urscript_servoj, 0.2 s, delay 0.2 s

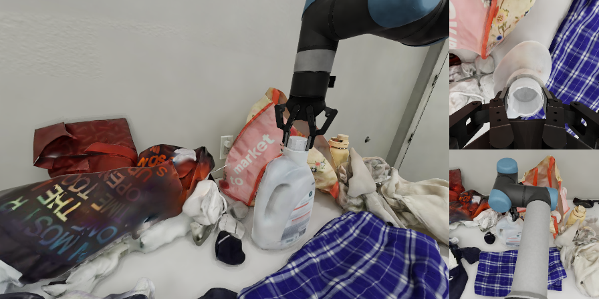R joints -189 -76 80 -94 -90 55, 606 37 296, 0 0 -100, -90 -43 0, 42. Camera 358 403 404, 80 -50 -32, -51 -86 5
servoj([-3.3038, -1.3306, 1.4017, -1.6447, -1.5701, 0.9668])
rq_move(130)

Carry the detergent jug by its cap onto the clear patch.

servoj([-3.3061, -1.3311, 1.4162, -1.6586, -1.5685, 0.4580])
rq_move(249)
